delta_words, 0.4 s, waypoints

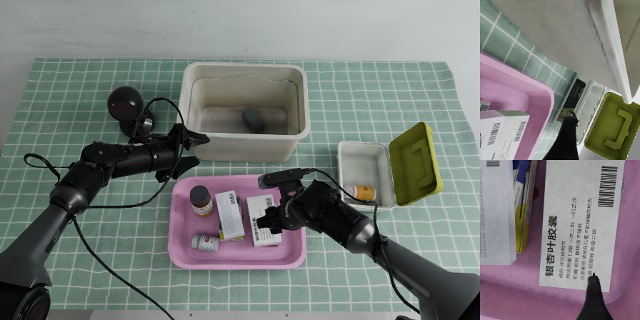R 96 745 241, -11 98 19, 96 6 26, 44. L -93 657 368, 71 55 44, 40 -83 39, 58. Camera 862, 0 89 46, 100 0 0

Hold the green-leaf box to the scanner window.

R left 30 up 5 near 5 tipaway 2 cw 7 tipleft 1 close 1 L right 0 tipaway 0 open 1
